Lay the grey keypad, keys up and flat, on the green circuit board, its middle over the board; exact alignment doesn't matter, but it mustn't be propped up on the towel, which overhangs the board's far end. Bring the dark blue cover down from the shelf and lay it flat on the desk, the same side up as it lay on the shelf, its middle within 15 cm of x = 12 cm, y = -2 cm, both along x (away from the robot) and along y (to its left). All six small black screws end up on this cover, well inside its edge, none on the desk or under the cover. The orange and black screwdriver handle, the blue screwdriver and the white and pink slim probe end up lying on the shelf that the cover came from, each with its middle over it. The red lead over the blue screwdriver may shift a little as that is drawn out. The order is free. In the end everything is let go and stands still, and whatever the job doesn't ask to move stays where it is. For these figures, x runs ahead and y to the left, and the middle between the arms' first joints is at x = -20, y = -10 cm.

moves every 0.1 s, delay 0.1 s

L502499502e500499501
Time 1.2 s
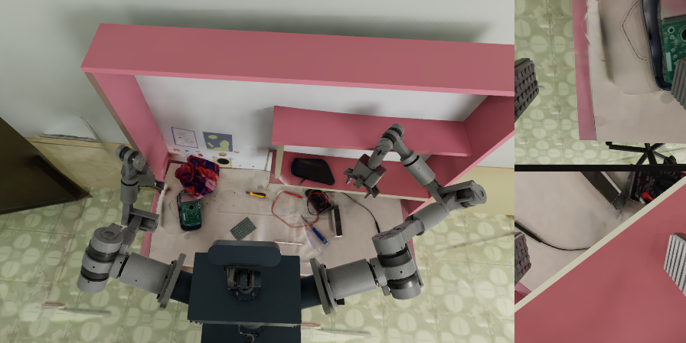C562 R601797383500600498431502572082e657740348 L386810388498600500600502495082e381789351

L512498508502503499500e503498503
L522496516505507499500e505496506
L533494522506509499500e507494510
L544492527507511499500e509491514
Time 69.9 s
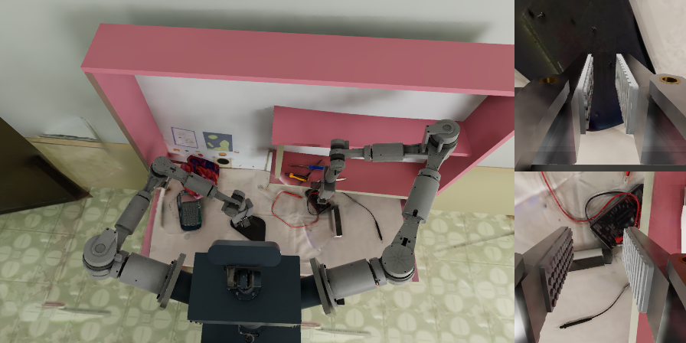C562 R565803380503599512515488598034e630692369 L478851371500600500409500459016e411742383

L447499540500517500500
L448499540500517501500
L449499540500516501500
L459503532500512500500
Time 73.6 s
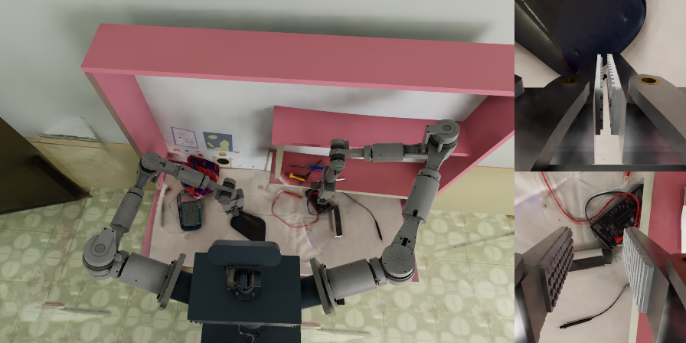C562 R565803380503599512515488598034e630692369 L479852375500600500406500466003e412741383

L542501472500489500498
L534503478500491500498
L520509487500495500498
L509514494
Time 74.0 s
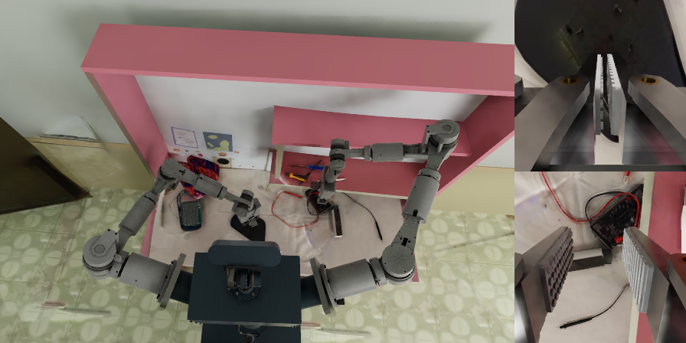C562 R565803380503599512515488598034e630692369 L492853366500600500411500454003e424744379

L502509499
L500502499
hold
hold
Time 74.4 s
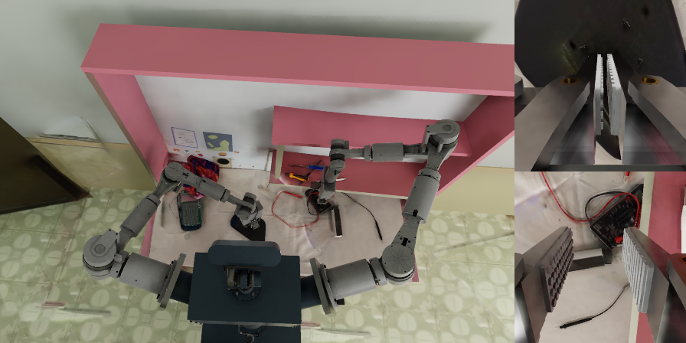C562 R565803380503599512515488598034e630692369 L493856366500600500412500453003e427746378

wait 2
L500500500500500500514
L500500500500500500514
L498493502500498500513
L495486504500495500505
L483489514500493500500
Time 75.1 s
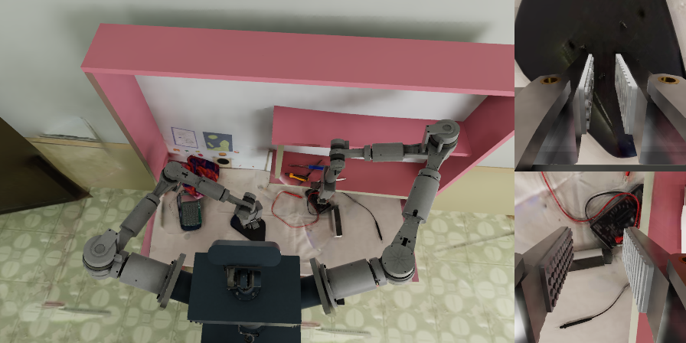C562 R565803380503599512515488598034e630692369 L492853366500600500413500450015e423745379

L472494523500492500500
L461497533501490500500
L455498537500489500500
L451499538500488500500
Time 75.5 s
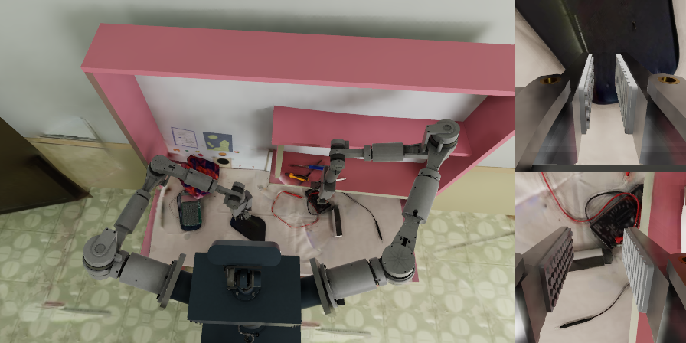C562 R565803380503599512515488598034e630692369 L480851377500600500419500441015e413742383

L452499538500488500500
L453500537500489500500
L454499537500489500500
L463505528500491500500
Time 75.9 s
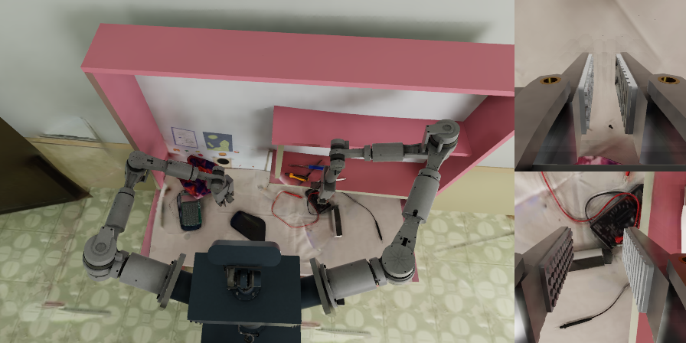C562 R565803380503599512515488598034e630692369 L461851394500600500430500428015e395740385

L473510521500493500500
L485516511500496500500
L492519505
L497512500
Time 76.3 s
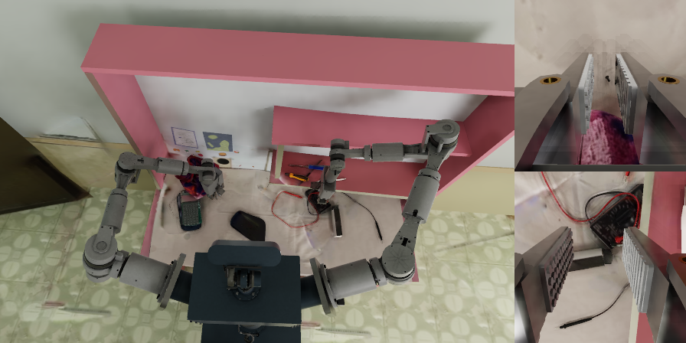C562 R565803380503599512515488598034e630692369 L451856402500600501437501422015e387742385

L499503499
hold
hold
L498502502
L496504505
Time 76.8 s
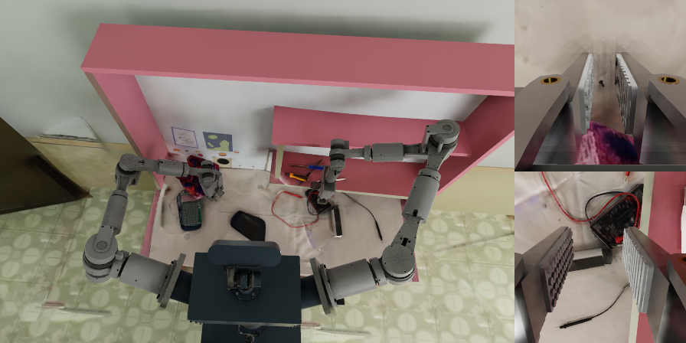C562 R565803380503599512515488598034e630692369 L450858402500600500437500422015e387743384

L498505503
L500505500
L500504499
hold
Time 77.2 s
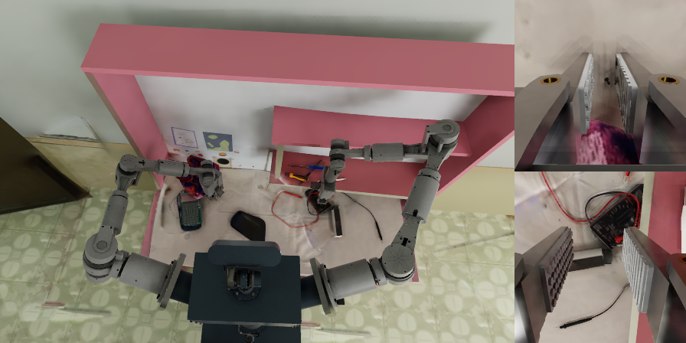C562 R565803380503599512515488598034e630692369 L450859403500600501437501423015e388744384

hold
hold
L500500500500500500486
L501500499500500500486
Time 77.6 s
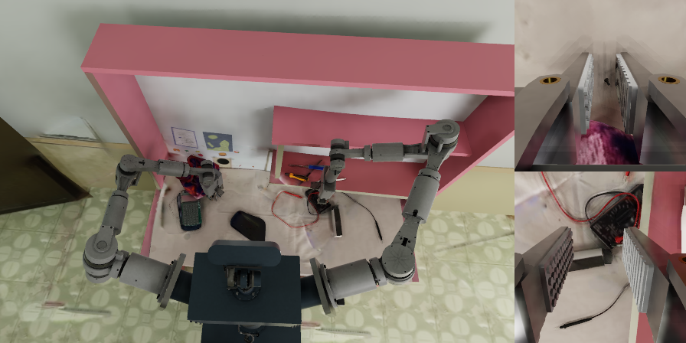C562 R565803380503599512515488598034e630692369 L450859403500600500437500423012e388744384

L501500500500500500492
hold
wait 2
L501491499
L503482497
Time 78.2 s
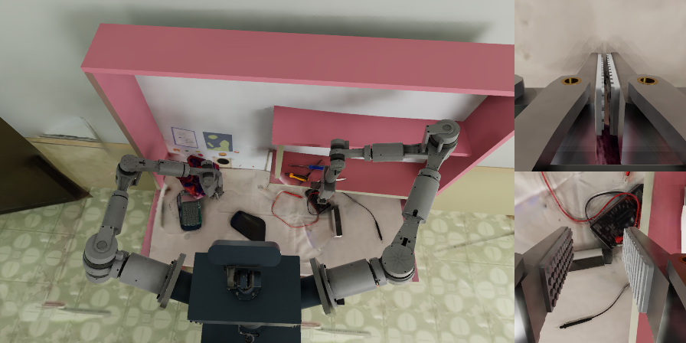C562 R565803380503599512515488598034e630692369 L450859403500600500437500423003e388744384

L512481492
L519483486500499500499
L531490476500498500499
L540497470500497500499
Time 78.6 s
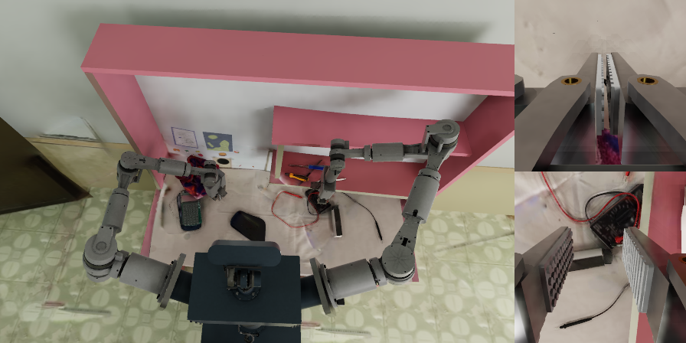C562 R565803380503599512515488598034e630692369 L458852396499600500439500421003e393741385

L546500464500497500499
L547500463500497500499
L547499462500497500499
L546499463500497500499
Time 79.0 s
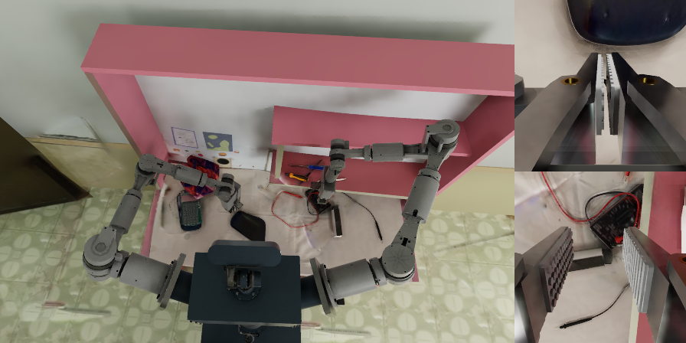C562 R565803380503599512515488598034e630692369 L474852382500600500443500418003e406743384

L538501471500498499499
L529503477500498499499
L516509487
L507514494
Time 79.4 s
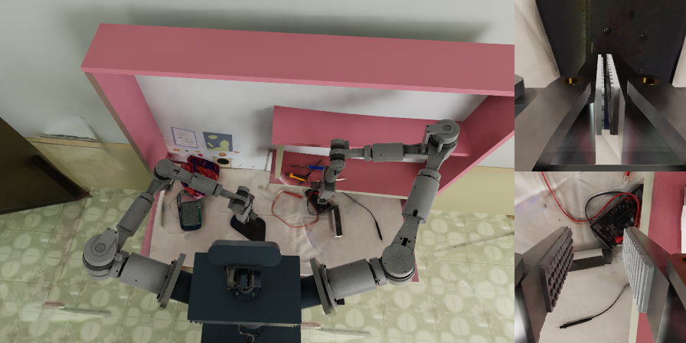C562 R565803380503599512515488598034e630692369 L488853370501600500447501415003e419746380

L501509498
L500503499
hold
hold
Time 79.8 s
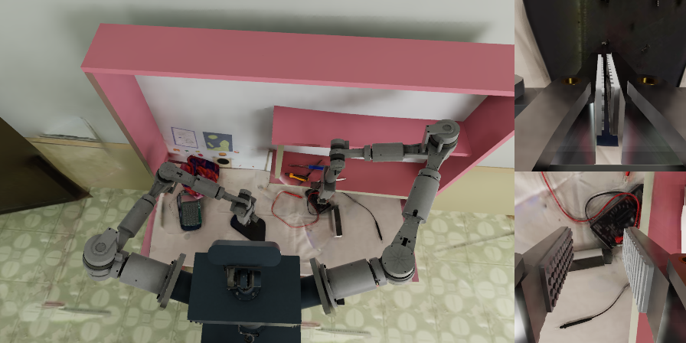C562 R565803380503599512515488598034e630692369 L489856370500600500447500415003e421748379

L500499500500500500515
L500499500500500500515
L500492500500500500514
L500485500500500500505
L499471499
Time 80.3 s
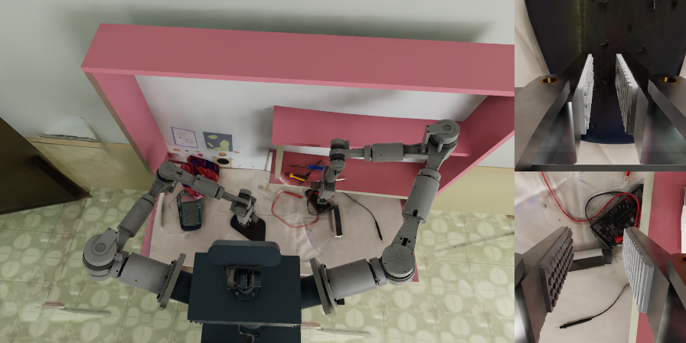C562 R565803380503599512515488598034e630692369 L489854370500600500446500416016e421746380

L498460498
L497457497
L494458496
L495469497
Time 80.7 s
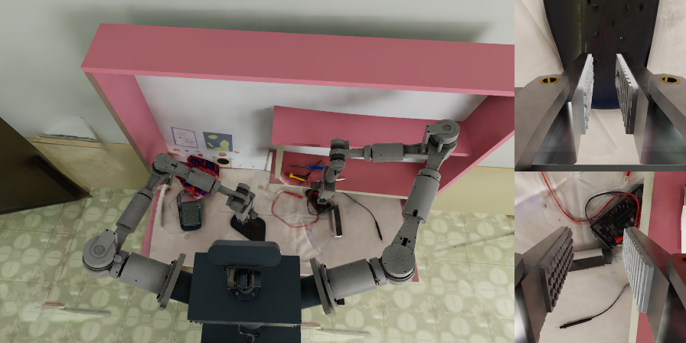C562 R565803380503599512515488598034e630692369 L487836368500600500447500416016e418738383

L497480498
L499490499
L500497500
hold
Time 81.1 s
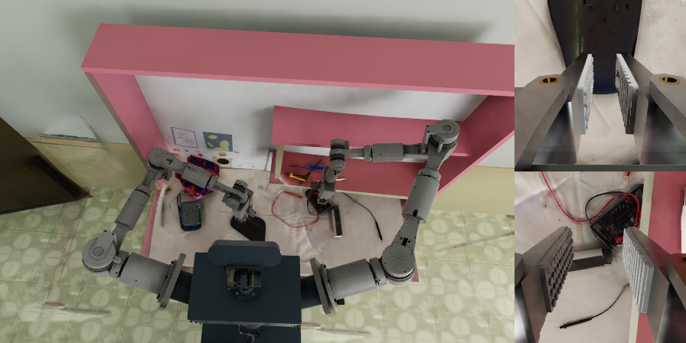C562 R565803380503599512515488598034e630692369 L486831367500600500446500416016e417734385

hold
hold
hold
hold
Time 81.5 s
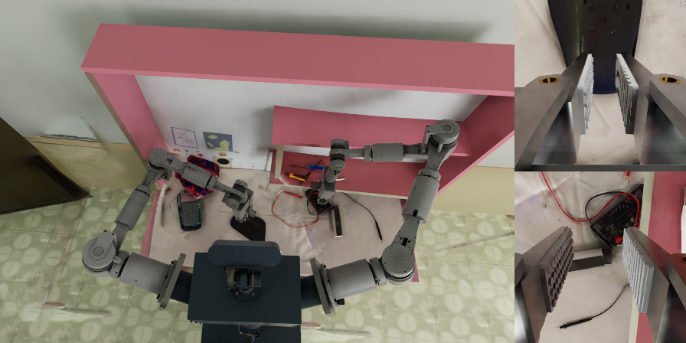C562 R565803380503599512515488598034e630692369 L486831367500600500446501416016e417734385

hold
hold
hold
hold
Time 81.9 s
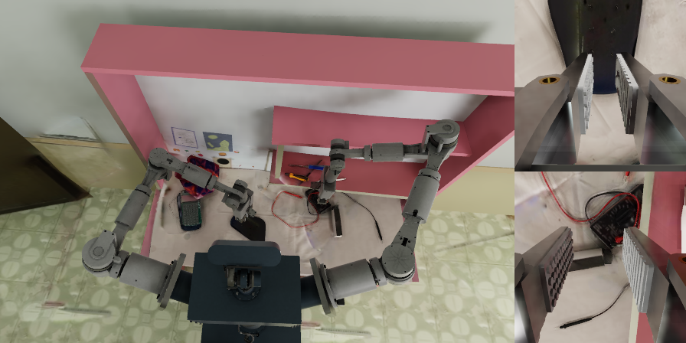C562 R565803380503599512515488598034e630692369 L486831367500600500447500416016e417734385

hold
hold
hold
hold
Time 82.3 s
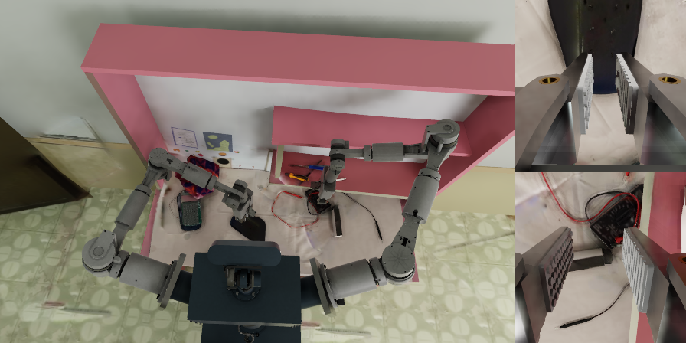C562 R565803380503599512515488598034e630692369 L486831367500600500447500416016e417733385

done
